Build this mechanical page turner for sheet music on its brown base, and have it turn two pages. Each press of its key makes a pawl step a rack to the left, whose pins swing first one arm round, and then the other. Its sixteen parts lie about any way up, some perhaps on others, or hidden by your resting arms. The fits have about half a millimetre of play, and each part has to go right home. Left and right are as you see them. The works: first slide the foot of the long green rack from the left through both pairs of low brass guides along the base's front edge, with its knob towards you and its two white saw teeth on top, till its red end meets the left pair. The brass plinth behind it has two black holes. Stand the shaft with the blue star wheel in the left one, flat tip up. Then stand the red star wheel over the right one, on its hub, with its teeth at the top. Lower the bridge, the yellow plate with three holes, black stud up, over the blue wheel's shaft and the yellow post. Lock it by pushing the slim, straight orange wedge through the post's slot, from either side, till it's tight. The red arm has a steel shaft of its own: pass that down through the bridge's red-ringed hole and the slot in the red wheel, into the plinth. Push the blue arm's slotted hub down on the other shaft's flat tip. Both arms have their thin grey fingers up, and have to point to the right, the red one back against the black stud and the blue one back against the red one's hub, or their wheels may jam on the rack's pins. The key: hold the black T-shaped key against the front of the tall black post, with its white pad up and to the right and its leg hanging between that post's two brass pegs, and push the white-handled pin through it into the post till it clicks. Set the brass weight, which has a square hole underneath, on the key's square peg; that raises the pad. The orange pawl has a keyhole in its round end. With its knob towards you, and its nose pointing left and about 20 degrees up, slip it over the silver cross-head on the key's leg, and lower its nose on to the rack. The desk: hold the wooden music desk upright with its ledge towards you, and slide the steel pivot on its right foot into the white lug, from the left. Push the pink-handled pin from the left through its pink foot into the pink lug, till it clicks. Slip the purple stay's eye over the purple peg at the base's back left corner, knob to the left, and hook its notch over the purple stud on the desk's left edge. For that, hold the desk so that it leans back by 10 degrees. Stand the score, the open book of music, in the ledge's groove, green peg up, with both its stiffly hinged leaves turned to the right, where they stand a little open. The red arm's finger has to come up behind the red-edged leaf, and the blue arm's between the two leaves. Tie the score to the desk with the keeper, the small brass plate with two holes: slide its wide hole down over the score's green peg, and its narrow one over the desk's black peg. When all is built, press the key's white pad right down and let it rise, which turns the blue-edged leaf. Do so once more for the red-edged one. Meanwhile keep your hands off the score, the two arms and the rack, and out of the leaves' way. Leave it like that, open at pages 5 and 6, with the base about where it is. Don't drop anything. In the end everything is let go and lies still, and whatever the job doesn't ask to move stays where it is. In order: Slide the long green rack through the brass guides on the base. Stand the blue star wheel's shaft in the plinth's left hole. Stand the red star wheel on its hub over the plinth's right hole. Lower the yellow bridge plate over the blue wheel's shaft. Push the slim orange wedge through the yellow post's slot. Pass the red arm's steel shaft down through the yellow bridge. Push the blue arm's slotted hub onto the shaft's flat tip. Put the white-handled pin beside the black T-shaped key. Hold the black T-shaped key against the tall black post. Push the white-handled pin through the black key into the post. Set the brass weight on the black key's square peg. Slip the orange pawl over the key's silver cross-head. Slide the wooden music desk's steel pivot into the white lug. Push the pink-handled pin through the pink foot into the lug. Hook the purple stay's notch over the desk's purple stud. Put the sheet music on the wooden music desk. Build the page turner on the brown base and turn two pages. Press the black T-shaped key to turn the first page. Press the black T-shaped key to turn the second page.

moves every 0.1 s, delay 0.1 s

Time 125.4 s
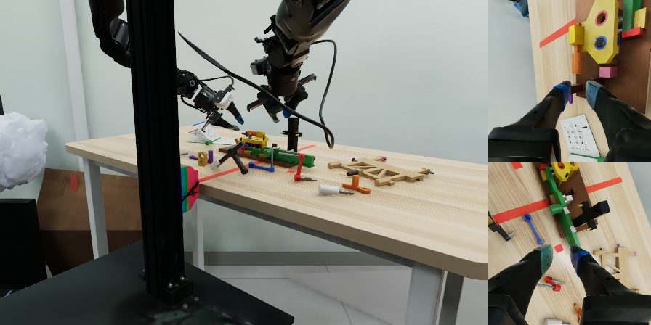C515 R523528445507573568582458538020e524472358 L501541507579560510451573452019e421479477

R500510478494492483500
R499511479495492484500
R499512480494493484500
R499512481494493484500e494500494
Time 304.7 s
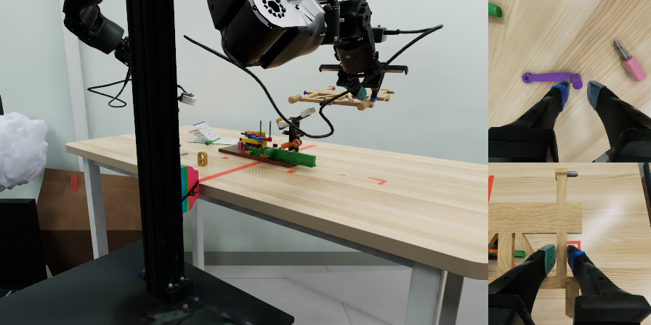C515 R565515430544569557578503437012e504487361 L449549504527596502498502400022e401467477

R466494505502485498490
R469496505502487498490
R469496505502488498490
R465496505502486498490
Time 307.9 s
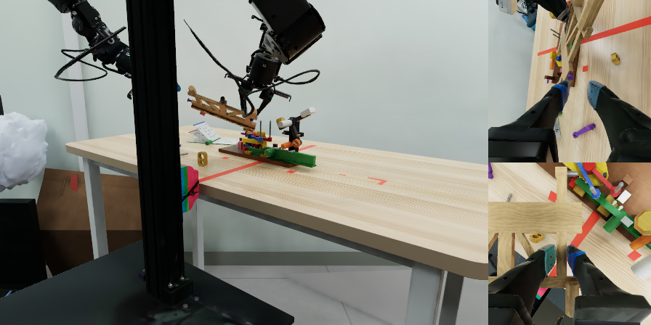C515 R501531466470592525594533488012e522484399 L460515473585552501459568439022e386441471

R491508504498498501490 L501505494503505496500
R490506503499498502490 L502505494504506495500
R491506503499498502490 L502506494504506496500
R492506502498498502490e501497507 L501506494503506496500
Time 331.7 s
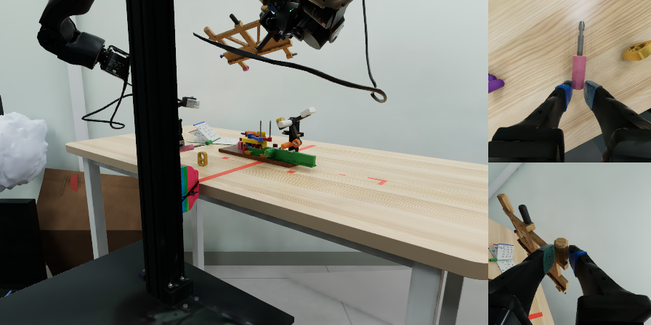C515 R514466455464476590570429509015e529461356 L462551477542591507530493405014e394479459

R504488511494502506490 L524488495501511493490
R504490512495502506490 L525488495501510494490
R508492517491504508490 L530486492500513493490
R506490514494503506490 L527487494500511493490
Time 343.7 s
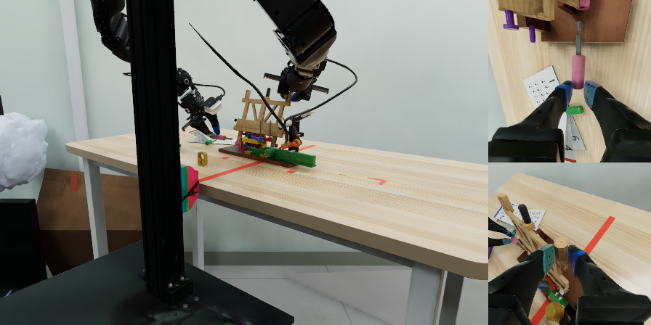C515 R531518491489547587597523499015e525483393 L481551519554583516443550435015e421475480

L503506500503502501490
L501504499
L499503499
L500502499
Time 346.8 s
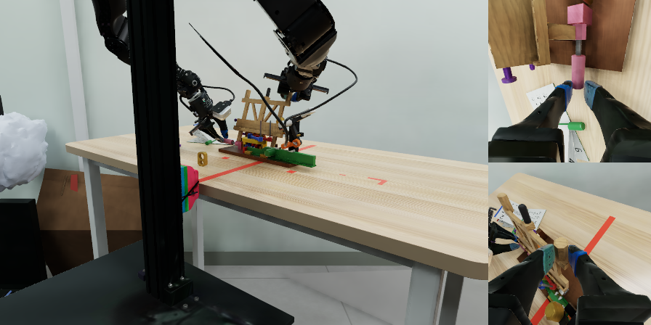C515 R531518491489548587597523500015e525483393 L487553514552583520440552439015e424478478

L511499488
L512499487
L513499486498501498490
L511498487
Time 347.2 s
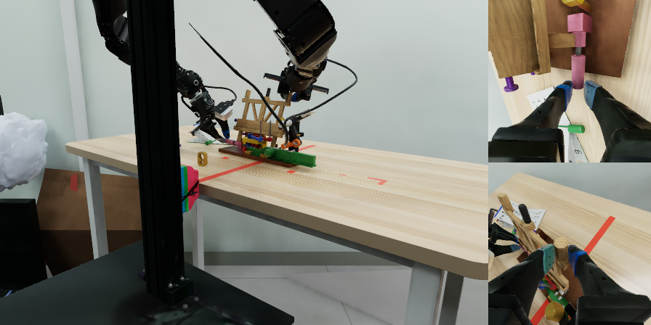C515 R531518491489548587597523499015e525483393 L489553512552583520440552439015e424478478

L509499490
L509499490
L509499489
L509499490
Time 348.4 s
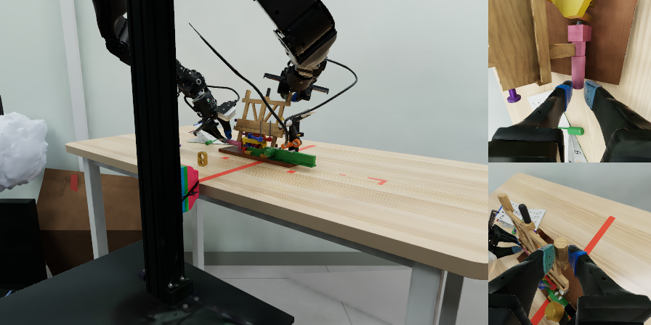C515 R531518491489548587597523499015e525483393 L490553511551584521441551438015e425479478

L509499490497502498490
L508499490498502498490
L503499498500500499490
L497500504501499500490
L497500503501499500514
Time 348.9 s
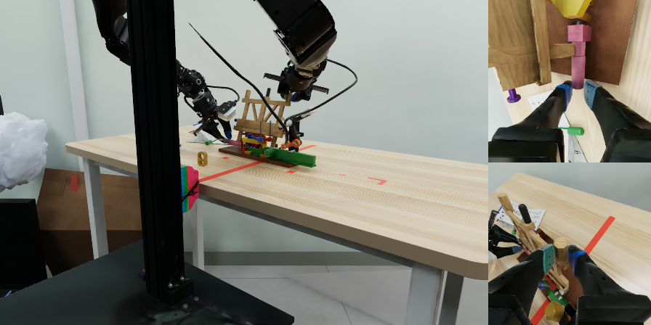C515 R531518491489548587597523499015e525483393 L490553511550584521441551438015e425479478

L498500502500499500506
L497500502
L495501505
L494501506
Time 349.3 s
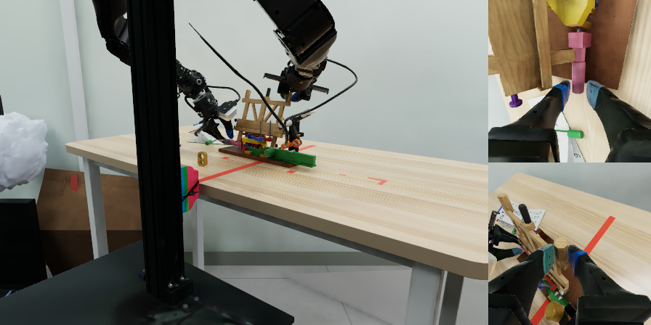C515 R531518491489548587597523499015e525483393 L491552510552583520441552438020e424479478

L494501506
L495500505
L492496505
L488492505
L485488505
L484487502
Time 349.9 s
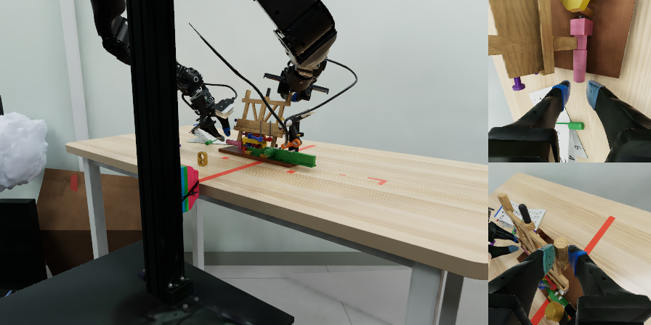C515 R531518491489548587597523499015e525483393 L487550512551583521441552438020e420478478

R496498497503500497490 L487488501498495495500
R492497493506500494490 L491491499496490490500
R490496491508500493490 L490490497495488488508
R490496491508500492490 L487488496495488488508
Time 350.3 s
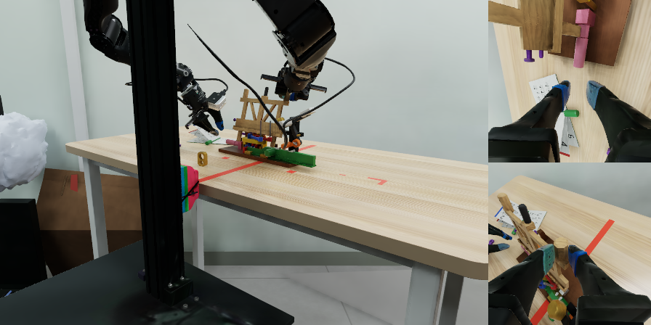C515 R529517489492542590598517501015e524484390 L483545512558578523455554429023e412476477

R494498495504500495490 L484486496495488488505
R498499498 L483485494494488488500
L481484493494488488500
L480484492495488487500
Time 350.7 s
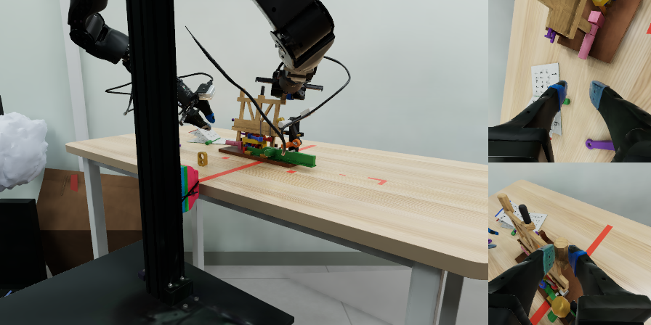C515 R527516487494539592599513501015e523485387 L476539510567569529479554419028e402473474

L479487491495489488500
L477490491494489488500
L476494492494488488500
L475498492495488489500
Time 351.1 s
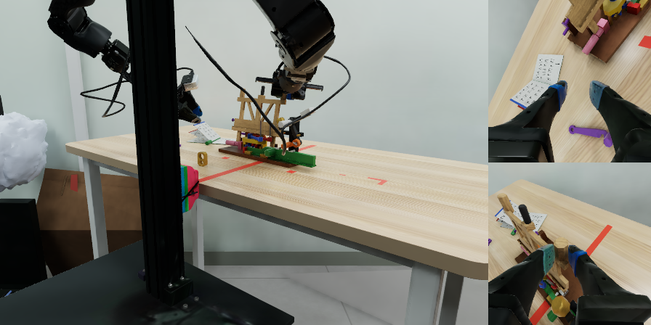C515 R527516487494539592599513501015e523485387 L469534508573559535501550413028e394469470

L475503491494489488500
L475507491494489488500
L474513493495487489500
L474516494495487489500
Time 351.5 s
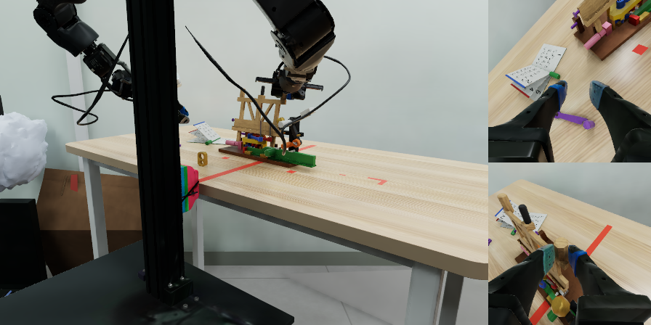C515 R527516487494539592599513501015e523485387 L459535504576546545527540412028e390468465

L476520493494488489500
L476522495494488489500
L485515497496492494500
L487514498497493495500
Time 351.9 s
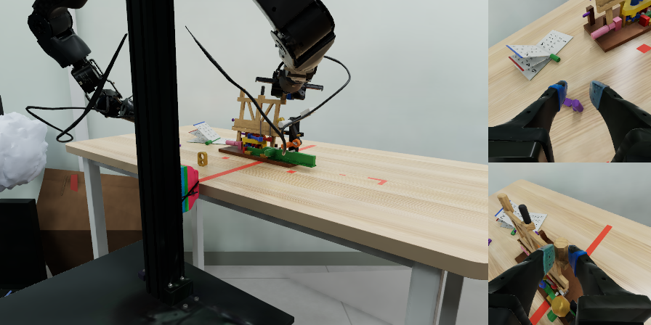C515 R527516487494539592599513501015e523485387 L452541502576539552544529415028e390473461

L488512499497492492500
L487516497496492494500
L490513498496492494500
L492510500497492494500
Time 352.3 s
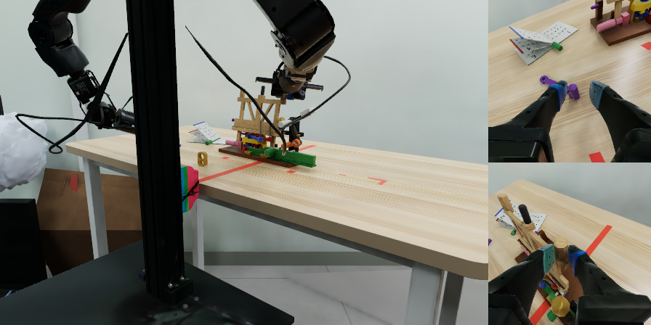C515 R527516487494539592599513501015e523485387 L448546501574534558555520419028e392478457

L493509499497494495500
L494507499497495495500
L495505500499496496500
L496505501498494495500
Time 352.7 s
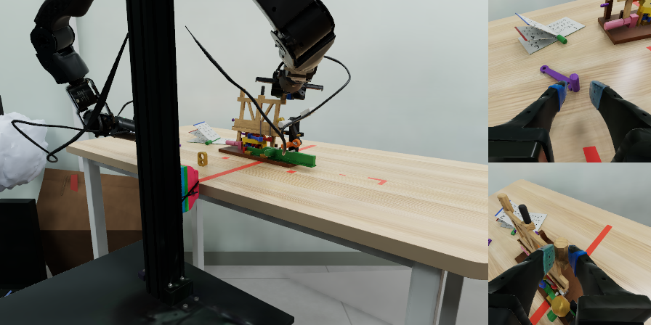C515 R527516487494539592599513501015e523485387 L445549500572530563563512423028e394482453

L496506501496492492500
L497506501496492492500
L498504502499495496500
L500500503
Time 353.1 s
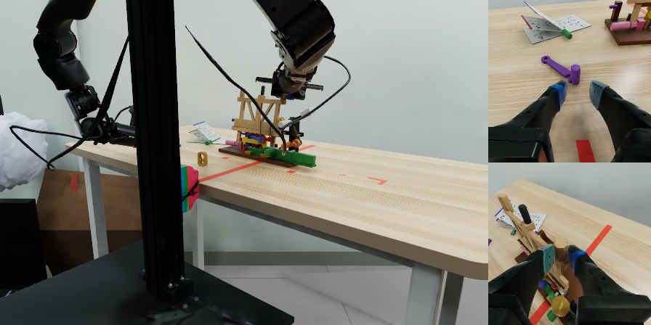C515 R527516487494539592599513501015e523485387 L444551500568527568570502429028e397485451

L501499503
L501499502
L501499502
L501499502
hold
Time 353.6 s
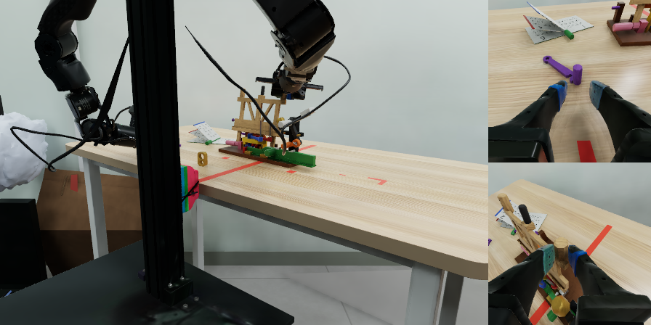C515 R527516487494539592599513501015e523485387 L444551500568527568570503429028e397485451

hold
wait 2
L505502503499501499500
L509504506498501499500
L510504507498501499500
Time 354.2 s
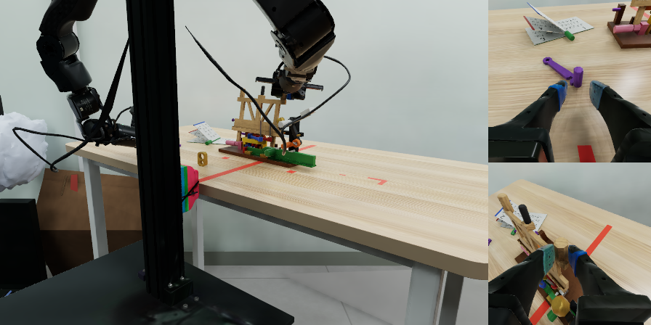C515 R527516487494539592599513501015e523485387 L445551501568526568571501429028e398486451

L505503503
L504503502
L505504502
L506504503
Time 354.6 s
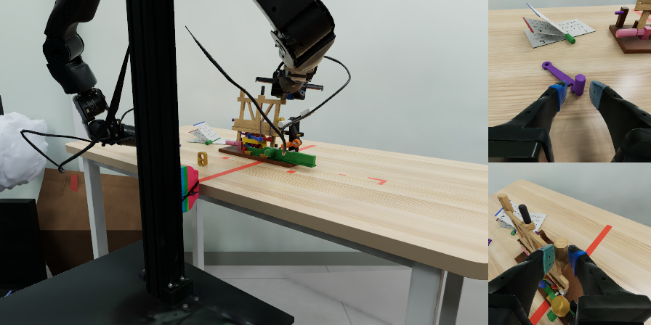C515 R527516487494539592599513501015e523485387 L448552504568526568571500429028e401487452

L505504503
L505504503
L505504502
L503503500499501501472
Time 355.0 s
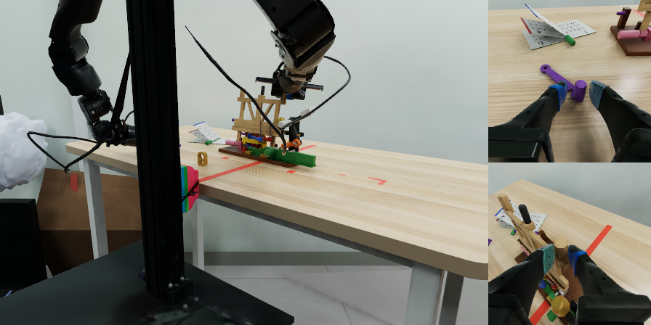C515 R527516487494539592599513501015e523485387 L450552506568525568571500429028e403488453

L500502498499501501472
L500502498500501501486
L499503498499501501489
L500502498499501501489
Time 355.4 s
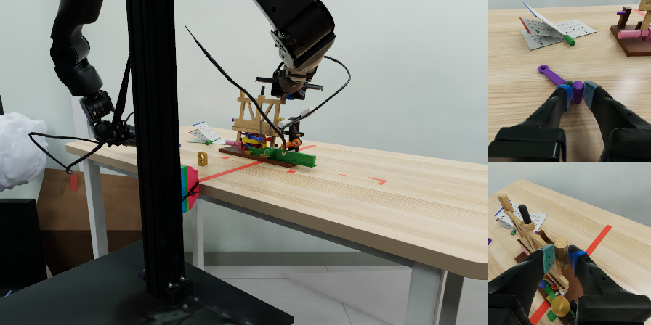C515 R527516487494539592599513501015e523485387 L450553506568526568571500429012e403488453

L500502498499501501489
L500502498
L499502499
L499502499
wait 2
L503495500494498496490
L504490501488497491490
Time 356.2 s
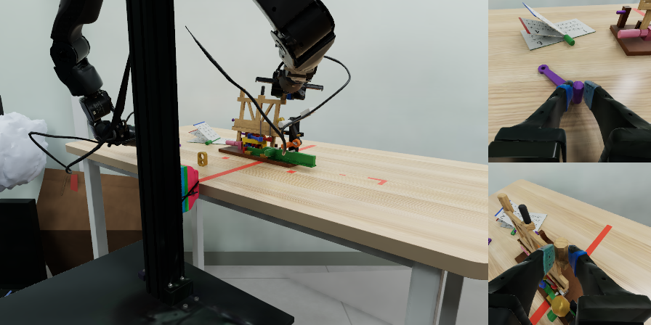C515 R527516487494539592599513501015e523485387 L450553506569527568571499429012e402488453

L507483501486497489490
L508479502486497489490
L513473505486497488490
L515469508487496488490
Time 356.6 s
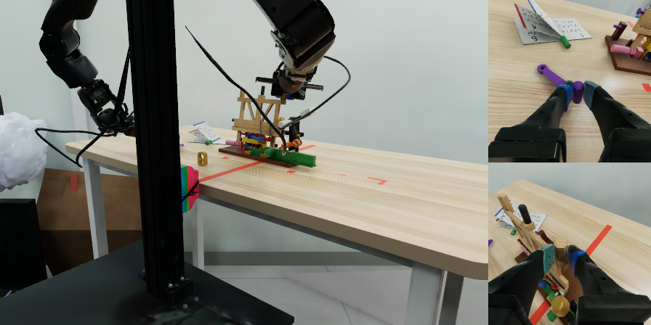C515 R527516487494539592599513501015e523485387 L453548506570533564571475435012e397483454

L517464512489495487490
L518464511488495487490
L520466513488496487490
L521468514488496488490e498501495
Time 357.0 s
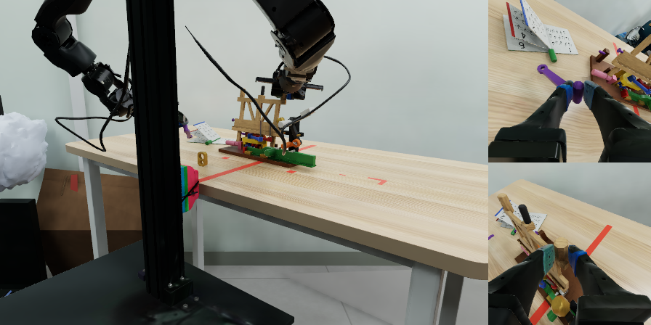C515 R527516487494539592599513501015e523485387 L461536509572535559568448449012e392479456

L521472515488495488490e503508492
L521473517488493487490
L521482515487494488490
L523482517488494487490
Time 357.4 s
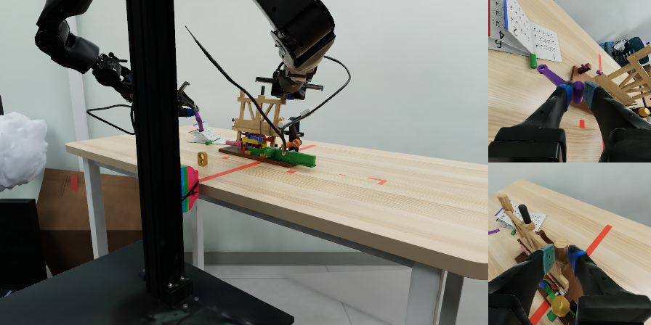C515 R527516487494539592599513501015e523485387 L470528513575538554561430464013e395482454

L521487520488493487490
L519492520488493487490
L517498519487492488490
L516502517486492489490
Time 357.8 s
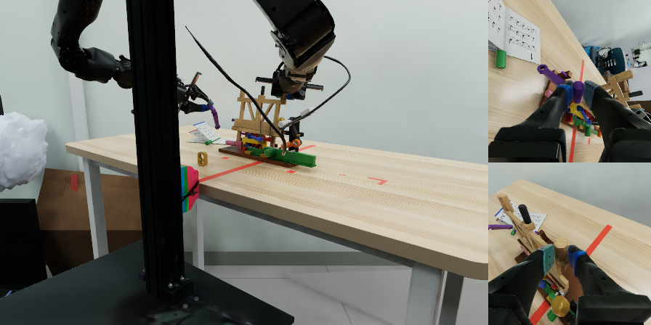C515 R527516487494539592599513501015e523485387 L479526516578535551551417479013e404490450

L508500513492494493490
L506501512492494493490
L507504512490494492490e526508498
L508504511491494492490
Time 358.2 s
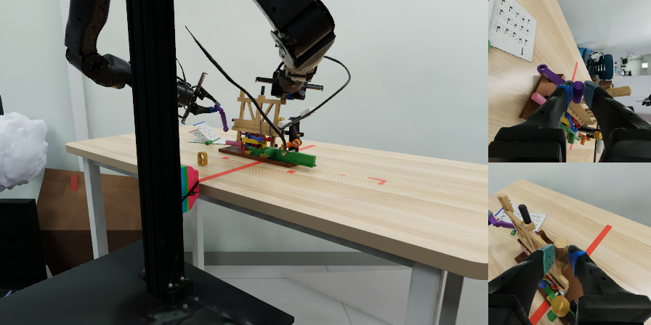C515 R527516487494539592599513501015e523485387 L485527519580535549541409497013e415494449

L505503511492494493490
L503503509493495494490
L504503508493495494490
L502503508493496495490e520503498
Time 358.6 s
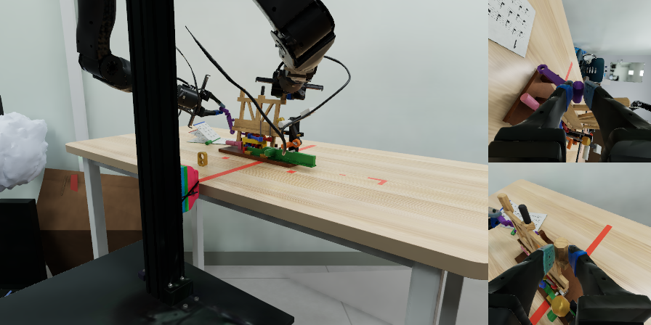C515 R527516487494539592599513501015e523485387 L488529521581534548534406508013e422496450

L503502508491495493490e522502499
L503501509488493490490
L502502506490494493490
L499502506496496497490
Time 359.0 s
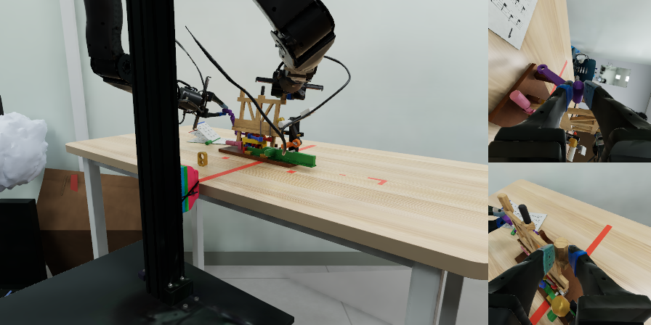C515 R527516487494539592599513501015e523485387 L489530522582532547526405520013e428496450

L498500505499497499490e507500499
L497499505e507500498
L498498505500497499490
L498498505
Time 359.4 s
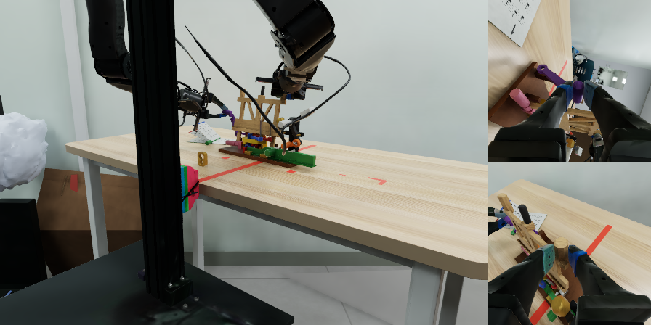C515 R527516487494539592599513501015e523485387 L489531522582533546524406523013e430496449

L498499504
L499499503
L499500502
hold
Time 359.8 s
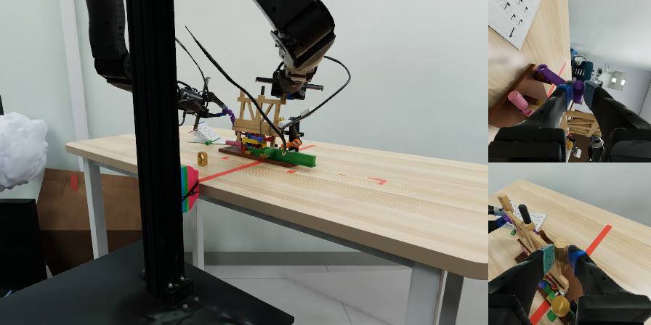C515 R527516487494539592599513501015e523485387 L489530523582532548523406523013e430496449

hold
hold
L502500498
L505499497500501499490
L506499495500502498490
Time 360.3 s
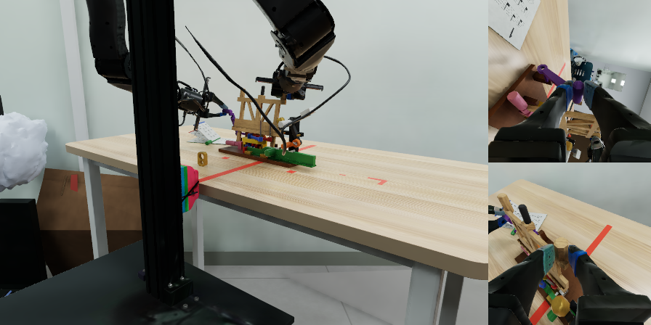C515 R527516487494539592599513501015e523485387 L490530523582532548523406524013e431496449

L505499496e513500496
L503499497e512500496
L501497500
hold
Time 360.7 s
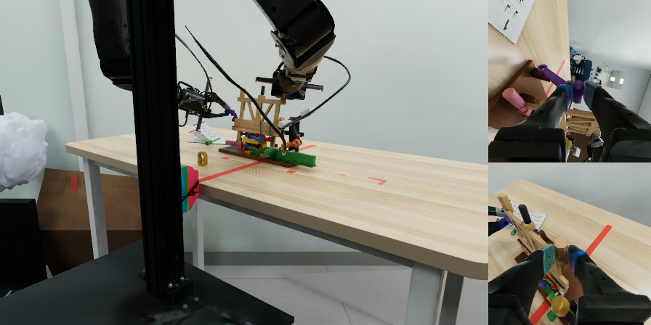C515 R527516487494539592599513501015e523485387 L491530521583531547522405523013e434496448

hold
hold
L499500500
L498501500
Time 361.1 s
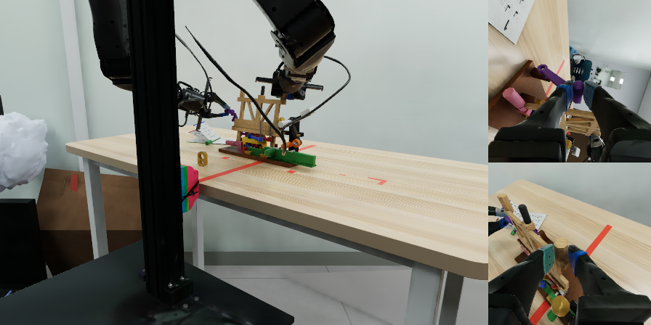C515 R527516487494539592599513501015e523485387 L491530521583531547522405523013e434496448

L500501498
L502502497e509500496
L502502497e509500495
L502498498
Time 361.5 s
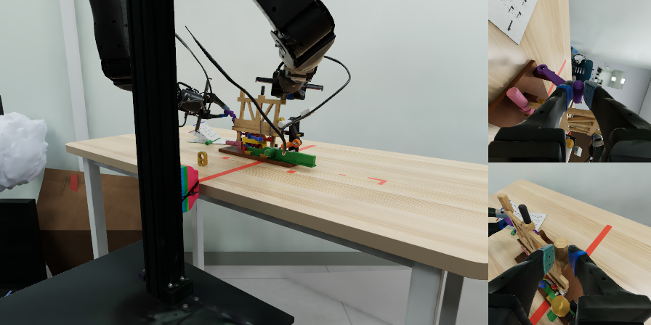C515 R527516487494539592599513501015e523485387 L491531521582531547522405524013e435496447

L502497499
L504497499
L503499500
L502501501
